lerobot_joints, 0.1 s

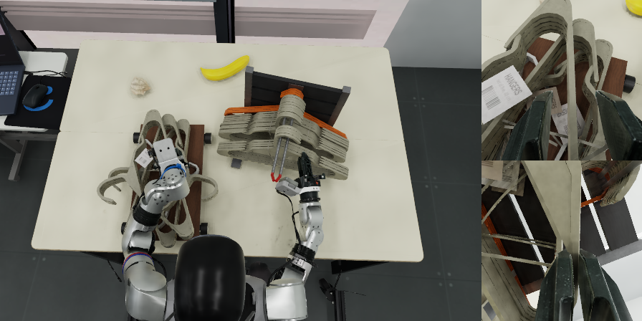R joints -17 -6 -31 5 -62 -30 10, 378 -216 182, 98 12 15, -9 -38 92, 5. L joints -47 26 -13 -10 -89 50 86, 382 156 186, 77 28 -57, 34 -94 0, 35. Camera -11 -45 1102, 38 0 -93, 1 -100 0
{"right_j1.pos": -17.1, "right_j2.pos": -5.8, "right_j3.pos": -31.0, "right_j4.pos": 5.5, "right_j5.pos": -61.8, "right_j6.pos": -29.6, "right_j7.pos": 10.3, "right_grip.pos": 6, "left_j1.pos": -47.4, "left_j2.pos": 26.3, "left_j3.pos": -13.1, "left_j4.pos": -9.6, "left_j5.pos": -88.8, "left_j6.pos": 49.8, "left_j7.pos": 86.3, "left_grip.pos": 42}

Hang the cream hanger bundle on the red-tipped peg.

{"right_j1.pos": -25.9, "right_j2.pos": -9.2, "right_j3.pos": -30.1, "right_j4.pos": 22.2, "right_j5.pos": -63.2, "right_j6.pos": -30.4, "right_j7.pos": 2.4, "right_grip.pos": 0, "left_j1.pos": -48.4, "left_j2.pos": 26.2, "left_j3.pos": -13.2, "left_j4.pos": -2.9, "left_j5.pos": -90.4, "left_j6.pos": 50.9, "left_j7.pos": 83.8, "left_grip.pos": 44}
